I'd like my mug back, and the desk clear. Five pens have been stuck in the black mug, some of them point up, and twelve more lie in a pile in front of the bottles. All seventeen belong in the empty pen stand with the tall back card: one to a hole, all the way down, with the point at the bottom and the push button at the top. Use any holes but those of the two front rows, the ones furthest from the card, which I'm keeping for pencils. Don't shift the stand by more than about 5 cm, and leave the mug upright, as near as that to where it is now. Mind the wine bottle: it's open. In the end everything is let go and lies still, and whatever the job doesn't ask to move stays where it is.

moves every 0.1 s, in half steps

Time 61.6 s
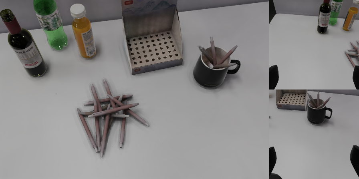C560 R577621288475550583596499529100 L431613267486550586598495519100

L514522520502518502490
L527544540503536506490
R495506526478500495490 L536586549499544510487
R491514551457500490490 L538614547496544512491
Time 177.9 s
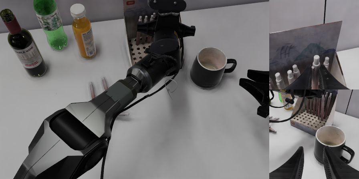C560 R565635335435536567572501569026 L523638386508540591599503490010

L503512496
L503512496
L503510496
L503510494
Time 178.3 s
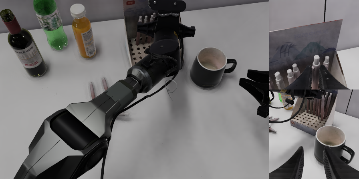C560 R565635335435536567572501569026 L523638386508540591599503490010

L503508496
L503506496
L504502497
L503502496
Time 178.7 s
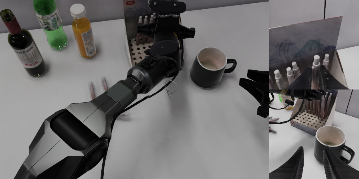C560 R565635335435536567572501569026 L523639385508541591599504489010

L502500498
hold
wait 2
L500506500
L500514500
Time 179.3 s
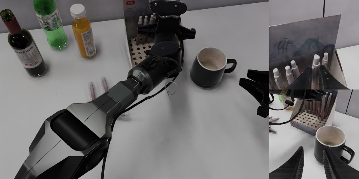C560 R565635335435536567572501569026 L523640385508541591599504489010

L500520500
L500528500
L502530500
L502530500
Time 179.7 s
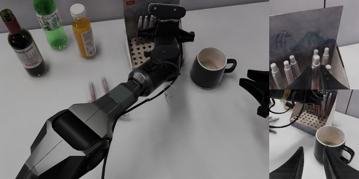C560 R565635335435536567572501569026 L523643385508540591599504490010

L500520500500500500514
L500512500500500500508
L500506500500500500505
hold
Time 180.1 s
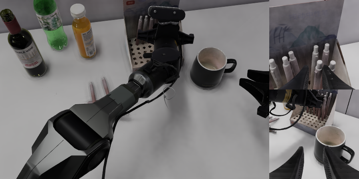C560 R565635335435536567572501569026 L523645385508540591599504490018

L500504500
L500504500
L498502482
L495498463
L486492434495510526500
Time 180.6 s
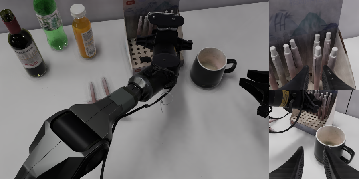C560 R565635335435536567572501569026 L522648381507543590599506489018

L479476415492518547500
L468474409486532575500
L457480410482540590500
L447492412477546600500
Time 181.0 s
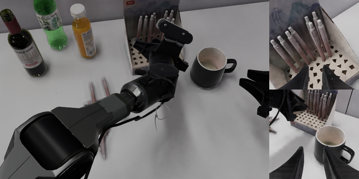C560 R565635335435536567572501569026 L519646366506553585585541468018

L441500414475548600500
L441504412471554597500
L441504410470560593500
L441506408468566589500
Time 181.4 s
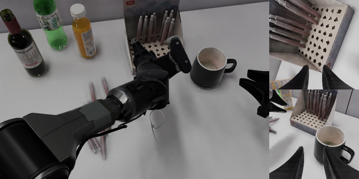C560 R565635335435536567572501569026 L510647352500568574537568437018

L442506406467570584500
L444506406463576580500
L444506404462580576500
L444506404461584569500
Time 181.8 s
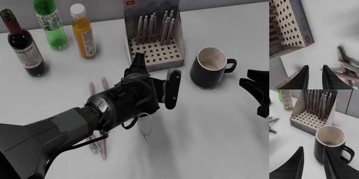C560 R565635335435536567572501569026 L501648337496580560475557422018

L442506404459586565500
L440508401458592557500
L438508401457594553500
L438510401458598545500
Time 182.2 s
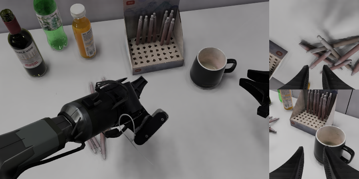C560 R565635335435536567572501569026 L492649321496591542424524440018

L438512401457598539500
L445514410464580526500
L452516421472562516500
L469522447483532508500
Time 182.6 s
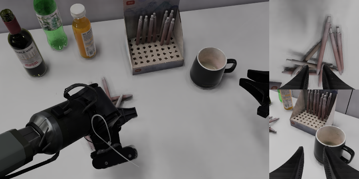C560 R565635335435536567572501569026 L483651307497596526403503476018

L482524471490514503500
L492516487
L497506496
hold
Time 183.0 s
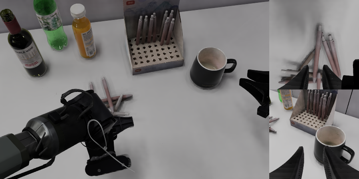C560 R565635335435536567572501569026 L482653305496597524402501480018

L499502496
L499502496
L499502496
hold
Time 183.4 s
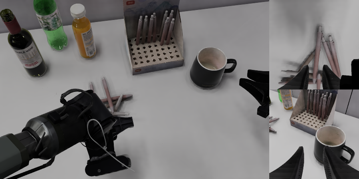C560 R565635335435536567572501569026 L482654304497597523402501480018

hold
hold
hold
hold
L494530517516506502500
